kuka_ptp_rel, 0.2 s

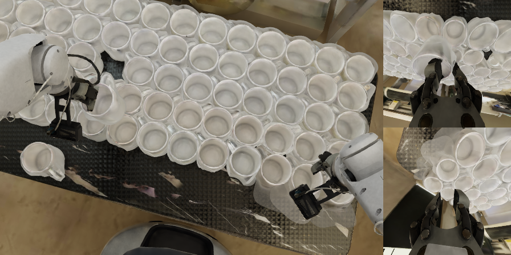R joints 62 -71 -85 -107 -66 -35 -20, 385 -284 207, 0 0 -100, 69 73 0, 30. L joints -54 -59 84 -96 112 -3 41, 416 324 205, 1 -14 -99, -6 99 -14, 20. Camera 236 8 1144, 18 5 -98, 26 -97 0

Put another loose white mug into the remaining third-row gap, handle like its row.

R: GRIP(30.8)
L: PTP_REL {A1 2.71, A2 0.78, A3 -1.34, A4 5.25, A5 -5.58, A6 -3.43, A7 0.86}
L: GRIP(12.9)
